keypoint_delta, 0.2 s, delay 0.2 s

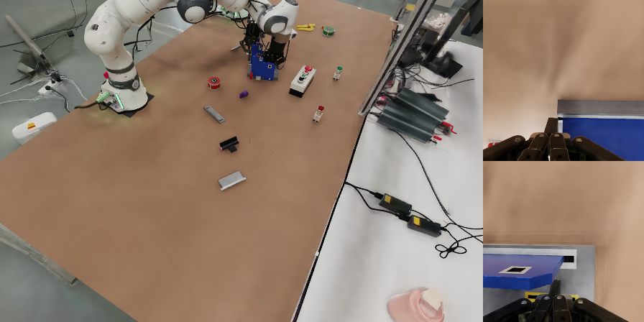R 212 830 1250, -8 99 9, 99 9 -10, 0. L 95 823 1315, -10 74 -66, 99 1 -14, 1. Camera 863, 5 80 60, 100 -6 0

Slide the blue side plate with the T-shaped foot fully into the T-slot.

R498509501498500500498500500 L513499495496499498505499497
